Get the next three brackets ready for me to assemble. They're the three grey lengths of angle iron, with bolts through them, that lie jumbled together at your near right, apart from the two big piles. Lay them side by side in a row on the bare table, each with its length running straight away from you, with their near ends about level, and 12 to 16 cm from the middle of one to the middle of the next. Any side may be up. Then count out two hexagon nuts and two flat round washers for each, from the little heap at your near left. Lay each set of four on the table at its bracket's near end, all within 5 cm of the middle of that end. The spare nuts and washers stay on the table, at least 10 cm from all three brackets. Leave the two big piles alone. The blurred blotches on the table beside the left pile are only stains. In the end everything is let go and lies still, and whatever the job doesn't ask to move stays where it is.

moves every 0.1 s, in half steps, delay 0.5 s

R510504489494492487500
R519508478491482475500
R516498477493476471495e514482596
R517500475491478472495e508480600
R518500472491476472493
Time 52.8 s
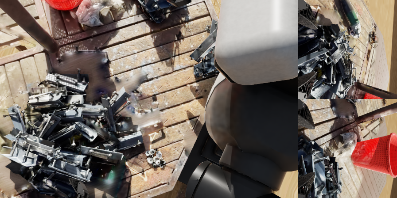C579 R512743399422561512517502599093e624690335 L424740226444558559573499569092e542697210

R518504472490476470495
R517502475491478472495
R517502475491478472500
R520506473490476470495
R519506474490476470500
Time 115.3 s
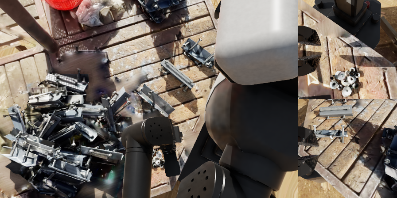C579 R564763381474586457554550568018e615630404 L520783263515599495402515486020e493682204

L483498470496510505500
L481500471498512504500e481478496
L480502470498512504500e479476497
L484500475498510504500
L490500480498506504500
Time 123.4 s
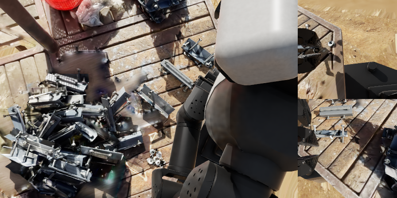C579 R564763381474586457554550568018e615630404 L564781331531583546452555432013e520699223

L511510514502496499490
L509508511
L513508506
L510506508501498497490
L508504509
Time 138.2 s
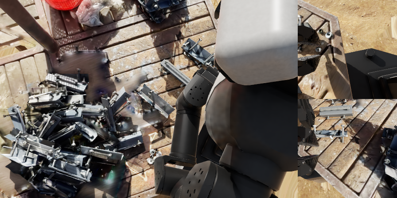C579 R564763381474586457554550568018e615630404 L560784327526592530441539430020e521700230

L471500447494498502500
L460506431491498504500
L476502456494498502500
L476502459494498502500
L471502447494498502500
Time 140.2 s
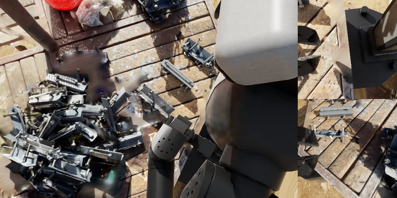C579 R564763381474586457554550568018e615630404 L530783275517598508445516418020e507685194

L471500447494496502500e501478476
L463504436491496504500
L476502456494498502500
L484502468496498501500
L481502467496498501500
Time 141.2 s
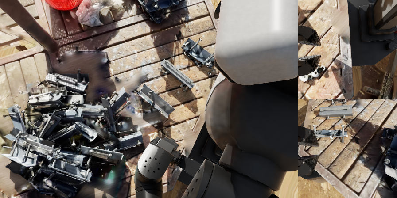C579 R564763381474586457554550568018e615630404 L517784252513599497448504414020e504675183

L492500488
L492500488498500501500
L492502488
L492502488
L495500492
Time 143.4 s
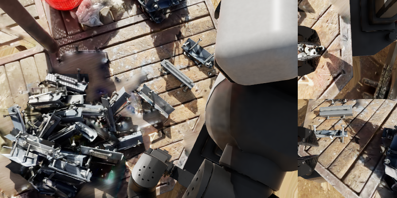C579 R564763381474586457554550568018e615630404 L511787241512599493450500414020e503670180

L500500500500500500489
L500500500500500500489
L503500501500500500489
L502500499
L500500500
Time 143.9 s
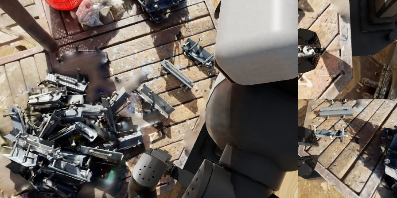C579 R564763381474586457554550568018e615630404 L512788241512599493450500414012e503671181

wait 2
L501478502
L502456503
L512464530
L523480554502498499490
L532488568505498497490
L528494565
L530498569503498498490
L535500573503496498490
L519500545
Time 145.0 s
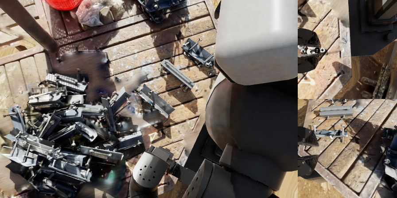C579 R564763381474586457554550568018e615630404 L514782244512599492450499414012e503670180

L522500545502498499490
L523502554502498499490
L535500573
L518500543
L519498545502498499490
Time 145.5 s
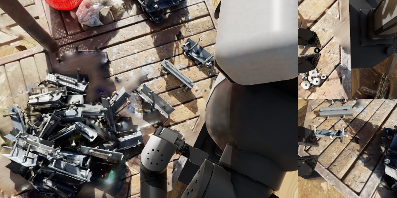C579 R564763381474586457554550568018e615630404 L521782259513599495451502413012e506679187

L520500554501496497490
L533498574
L519500545e523524532
L519500545502498499490e525522531
L525502553
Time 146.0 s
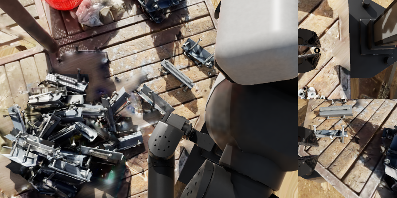C579 R564763381474586457554550568018e615630404 L528782272515599496452504412012e510687196

L534500571503496498490
L521500544
L517500541
L523500554502498499490
L535496573
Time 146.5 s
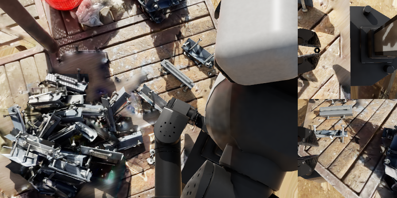C579 R564763381474586457554550568018e615630404 L534782284516599497454505411012e514693205

L518500543
L518500543502498499490
L521502551
L530498561502498499490
L521498546
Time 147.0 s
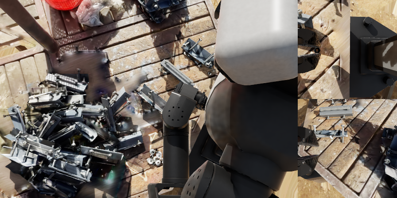C579 R564763381474586457554550568018e615630404 L541782298518598499456507411012e519698216

L514510529501498497490
L510518522
L508520516
L508514516e489498519
L506512513e485498517
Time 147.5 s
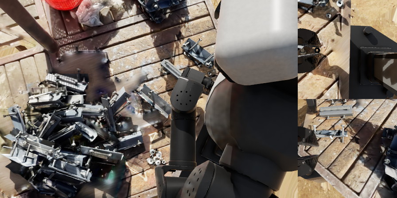C579 R564763381474586457554550568018e615630404 L546782309518598501457509410012e523700226

L502510511
L504508509
L504508509
L502508511
L504508509
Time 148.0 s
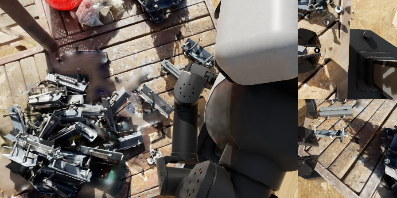C579 R564763381474586457554550568018e615630404 L550786315520598501458510410012e524701233

L500504507501498502514e487498506
L499500503500498500509e487498502
L497500499500500500506
hold
hold
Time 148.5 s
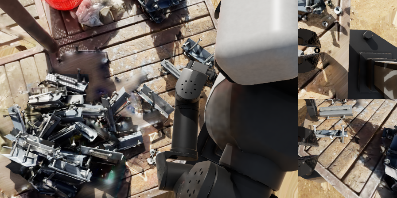C579 R564763381474586457554550568018e615630404 L551788317520598501458509410012e523701235

hold
hold
hold
hold
hold
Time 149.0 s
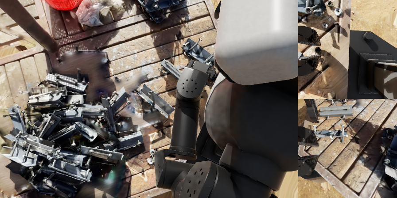C579 R564763381474586457554550568018e615630404 L551788318520598502459510409019e522700236

L485468484
L473438465498498501500
L465456449499494503500
L471488440500494500500
L470504429498494501500
L468504432498494501500
L470504431497494502500
L468504432497494502500
L471502433498494501500
L470504431498492501500
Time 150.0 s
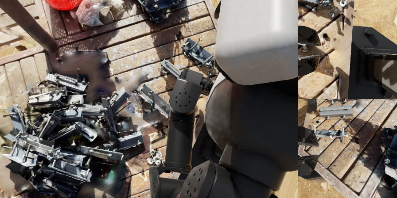C579 R564763381474586457554550568018e615630404 L545781309519598501461509408019e518699225

L469504430497492502500
L469504430496494501500
L468502432498494501500
L467504431498494501500
L471504430497494502500
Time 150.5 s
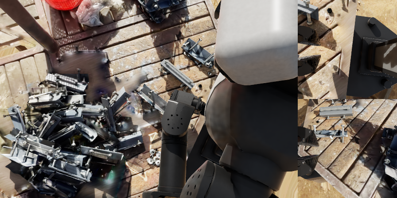C579 R564763381474586457554550568018e615630404 L536782290517599501467506406019e514694208

L467504431497494502500
L470504431498494501500
L466504429497494502500
L469504430496494501500
L471502438496494501500
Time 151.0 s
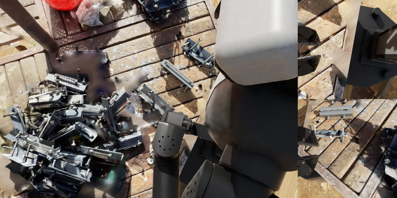C579 R564763381474586457554550568018e615630404 L528783275516599500472505404019e511688195

L482502457
L487502465498496501500
L489502469
L487502465
L490500473498498501500
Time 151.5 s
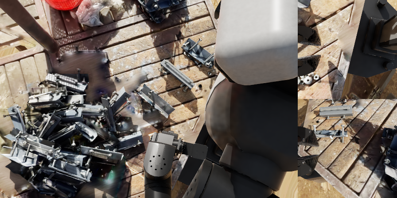C579 R564763381474586457554550568018e615630404 L519784257515599499477502403019e508677184

L492500477
L496500483
L497502485
L498502487500498500500
L498502487
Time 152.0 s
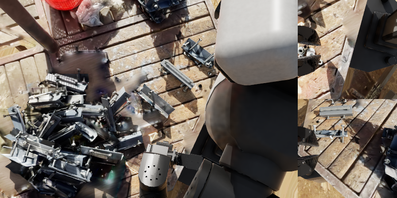C579 R564763381474586457554550568018e615630404 L515785249514599498479501402019e506672180

L497500488
L498500489
L500500493
L502500496
hold
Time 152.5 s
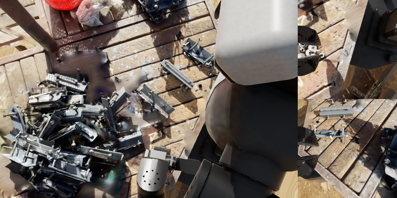C579 R564763381474586457554550568018e615630404 L513785245513599498481501402019e505669178

hold
hold
hold
hold
hold
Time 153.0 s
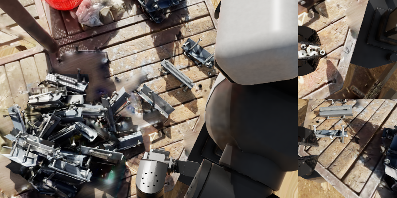C579 R564763381474586457554550568018e615630404 L512785243513599498481500402019e505668177

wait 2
L502504496499510498500
L505506492499522498500
L501508494500524500500
L502510499501516502500
L500512500501510502500
L503510501500506500500
L498510501
L499512503
L499510503
L501510502
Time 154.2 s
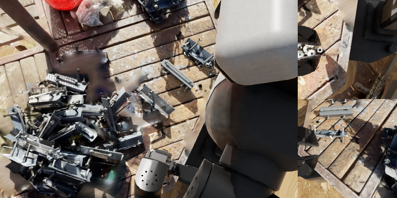C579 R564763381474586457554550568018e615630404 L513786242513599496467500406019e504669178

L499510503
L501506502500502500481
L499502503500502500481
L498502501500500500488
L498502501500500500488
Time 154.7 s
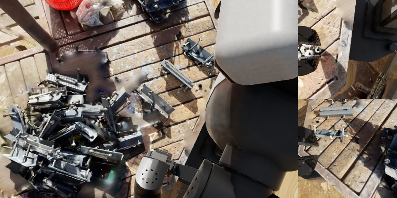C579 R564763381474586457554550568018e615630404 L513789242513599495465500406019e504670179

L498502501500500500488
hold
hold
hold
hold
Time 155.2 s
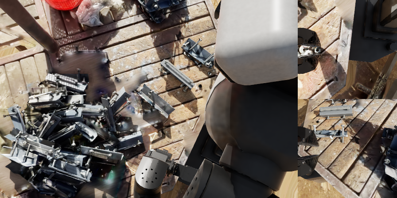C579 R564763381474586457554550568018e615630404 L514790242514599495465500406014e504671180

L499480503
L499460503
L510464530502508503490
L522478555503516505490
L529486562504514502490
L527494564504514502490
L525498567502518503490
L530500571504518502490
L528500572504518502490
L529500570504518502490
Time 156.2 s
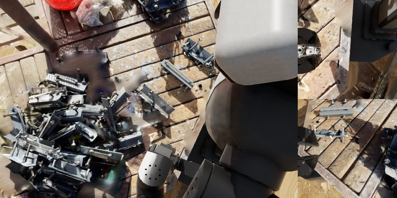C579 R564763381474586457554550568018e615630404 L516784248511599495459500409014e504672181

L528500572505518504490
L527500571503518505490e517542556
L530500571502518503490
L528498572504516502490
L525498572504518502490
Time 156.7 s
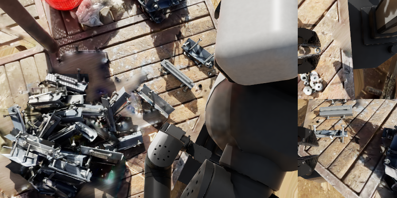C579 R564763381474586457554550568018e615630404 L522783262509600495447500415014e506681190

L527500571502520503490
L527500571503518505490
L529500570503518505490
L526498566502518503490
L522498560502516503490
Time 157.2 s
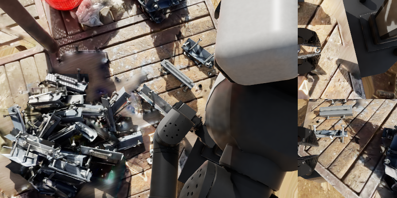C579 R564763381474586457554550568018e615630404 L529783279505600497435501424014e509691204

L514500543502510503490
L510510530501508502490
L507518522501506502490
L505520518
L505516516501504502490
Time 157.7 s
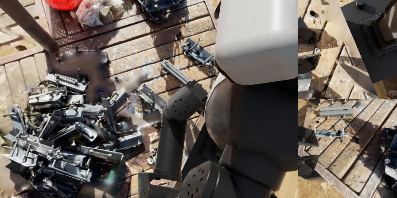C579 R564763381474586457554550568018e615630404 L536783295502600498424500436014e511697220

L503512512
L503510512501504502490
L502510511
L502508511
L502508511500504500490
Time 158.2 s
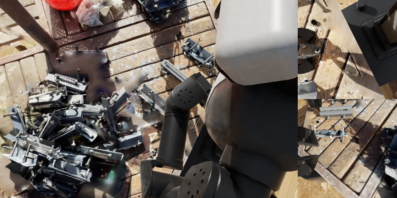C579 R564763381474586457554550568018e615630404 L539786303501600499420500441014e512698229

L501508509
L499504506501502502514
L499500503501500502507
hold
hold
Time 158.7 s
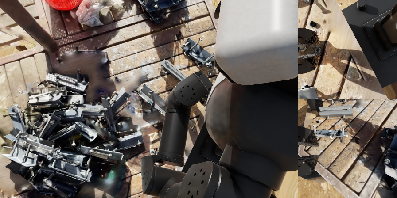C579 R564763381474586457554550568018e615630404 L540789305500600500418500442014e513699232

hold
hold
hold
hold
hold
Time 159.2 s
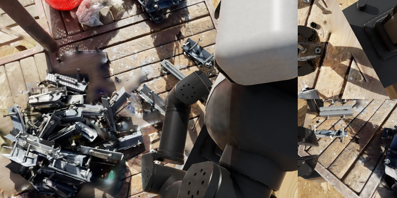C579 R564763381474586457554550568018e615630404 L540789306500600500418500443020e512698232

hold
L490468480498506501506
L478436462497512499506
L465456449497516499505
L452488445497518499500
L456502436494520499500
L467502457498512501500
L470502457498512501500
L468502447496518498500
L458502435494520499500
L467500457497512499500
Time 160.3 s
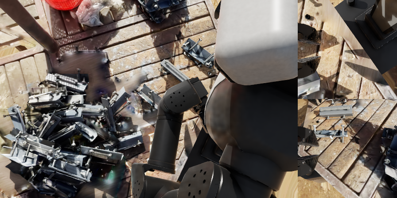C579 R564763381474586457554550568018e615630404 L534782295501600497411499454026e506696225

L470502457497512499500
L466502448497516499500
L456504433496518501500
L471502455497512499500
L471500455496514501500
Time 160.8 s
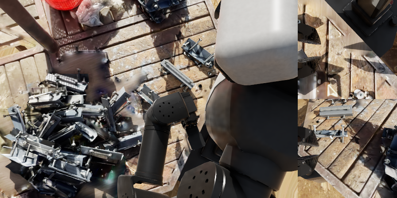C579 R564763381474586457554550568018e615630404 L527782283501600494406499466026e499691219

L468500447497518499500
L460502438496518501500
L471500455496512501500
L475500466497510499500
L478500466499510498500
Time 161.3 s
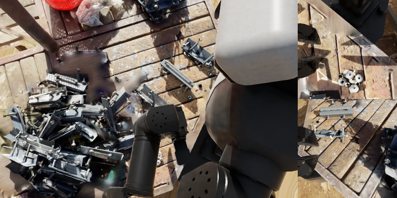C579 R564763381474586457554550568018e615630404 L519783269501600491402499479026e493686211

L478500466497510499500
L483500473497508499500e478478495
L485500481498506501500e477478498
L485500481498506501500
L491500487
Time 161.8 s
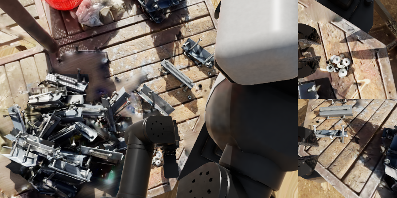C579 R564763381474586457554550568018e615630404 L513784258500599488400499492026e489681206

L491500489500504500500
L491498489
L494498487497502499500
L491500487497504499500e485486503
L493500493e483486504
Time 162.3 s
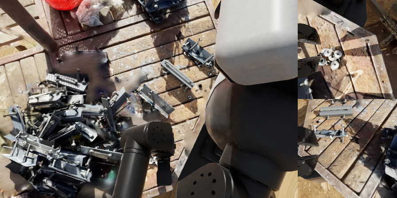C579 R564763381474586457554550568018e615630404 L509784252500599487400500498026e486677205

L495500496
hold
hold
hold
hold
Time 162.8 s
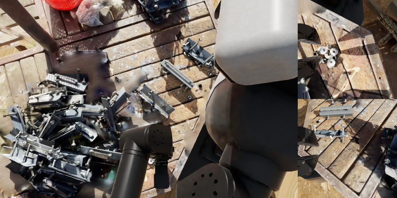C579 R564763381474586457554550568018e615630404 L508784250500599486400500501026e484675204

L497500488500486500500
L498502475500472500500
L499504465500470500500
L500502471500474500500
L502500477500480500500
L500500488500488500500
L500502488500490500500
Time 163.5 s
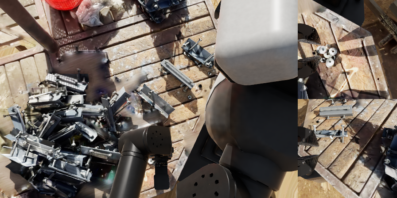C579 R564763381474586457554550568018e615630404 L507784248501599486400500495026e484673203

L500502488500488500500
L501502483499488498500
L500502486500488500500
L500500486500486500500
L502500489500492500500
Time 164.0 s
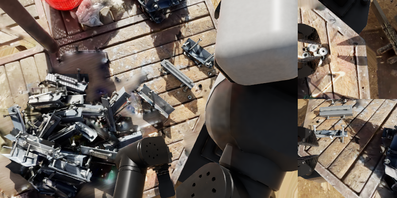C579 R564763381474586457554550568018e615630404 L507784243503599487403500477026e486670195

hold
hold
hold
hold
L500504500500494500500
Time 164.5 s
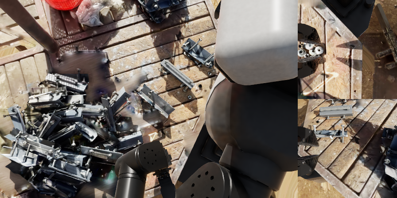C579 R564763381474586457554550568018e615630404 L508785240505599487405500467026e487669192

L502510499500488500500
L502512496497488499500
L501512494497492499500
L500512500500494500500
L503510501
L503510501
L501510502
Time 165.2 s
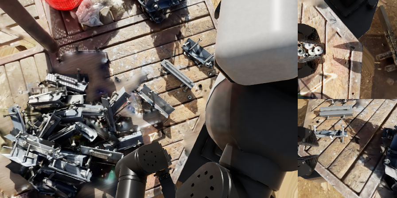C579 R564763381474586457554550568018e615630404 L508786240505599487407500462026e488669191

L501510502
L501508502
L502504506
L499502510
L498502508
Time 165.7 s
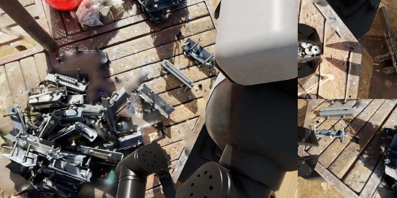C579 R564763381474586457554550568018e615630404 L508788239505599487409500459026e488670191

L496502505
L497502502
L497502502500500500474
L497502502500500500474
L496502501501500502481
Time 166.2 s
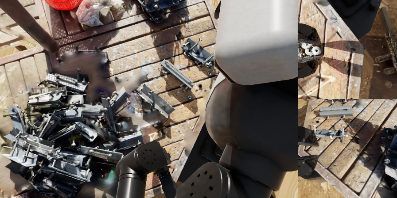C579 R564763381474586457554550568018e615630404 L508790240506599487409500459026e488671193

L496502501501500502481
L496502501500498500481
hold
hold
hold
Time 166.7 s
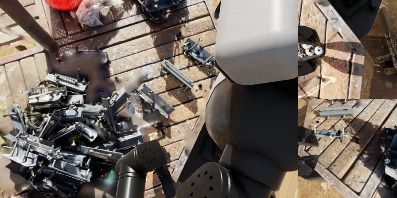C579 R564763381474586457554550568018e615630404 L508790241506599487409501459020e488671193

hold
hold
L499478503
L501454504
L516462532506496498490
